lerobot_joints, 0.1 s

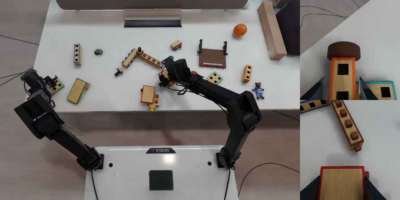R joints 31 109 71 -6 -2 -4, 435 -39 63, 57 40 -72, 57 -82 0, 63. L joints 37 110 63 3 -4 -6, 382 617 37, 50 50 -71, 71 -70 0, 50. Camera -42 57 907, 36 -1 -93, -1 -100 1
{"right_j1.pos": 30.9, "right_j2.pos": 109.3, "right_j3.pos": 70.6, "right_j4.pos": -6.0, "right_j5.pos": -2.2, "right_j6.pos": -3.7, "right_grip.pos": 72, "left_j1.pos": 37.5, "left_j2.pos": 109.8, "left_j3.pos": 63.1, "left_j4.pos": 3.0, "left_j5.pos": -4.0, "left_j6.pos": -6.0, "left_grip.pos": 56}

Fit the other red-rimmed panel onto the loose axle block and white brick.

{"right_j1.pos": 30.9, "right_j2.pos": 109.5, "right_j3.pos": 70.7, "right_j4.pos": -5.4, "right_j5.pos": -1.7, "right_j6.pos": -3.1, "right_grip.pos": 25, "left_j1.pos": 37.2, "left_j2.pos": 105.6, "left_j3.pos": 61.6, "left_j4.pos": 0.3, "left_j5.pos": -3.8, "left_j6.pos": -6.1, "left_grip.pos": 58}
